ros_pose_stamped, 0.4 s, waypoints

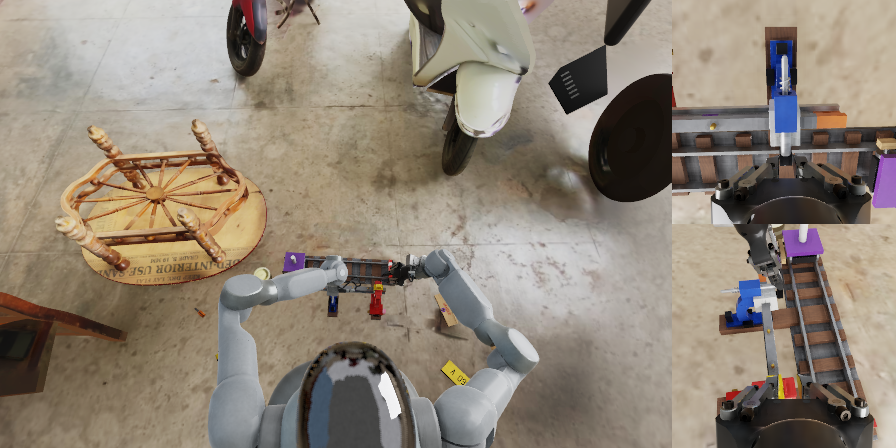R 509 -159 191, 10 57 -82, 99 -17 0, 20. L 536 40 126, 27 0 -96, 5 100 2, 14. Camera 46 17 1541, 47 1 -88, 0 -100 -1
right_pose: {position: {x: 0.5089, y: -0.1588, z: 0.1915}, orientation: {x: -0.729, y: -0.615, z: -0.232, w: 0.193}}
right_gripper: {position: 0.0199}
left_pose: {position: {x: 0.5357, y: 0.0402, z: 0.1259}, orientation: {x: 0.027, y: 0.990, z: 0.005, w: 0.137}}
left_gripper: {position: 0.0139}

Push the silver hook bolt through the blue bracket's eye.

right_pose: {position: {x: 0.5090, y: -0.1588, z: 0.1916}, orientation: {x: -0.728, y: -0.616, z: -0.231, w: 0.194}}
right_gripper: {position: 0.0203}
left_pose: {position: {x: 0.5304, y: 0.0393, z: 0.1236}, orientation: {x: 0.028, y: 0.990, z: 0.006, w: 0.135}}
left_gripper: {position: 0.0000}
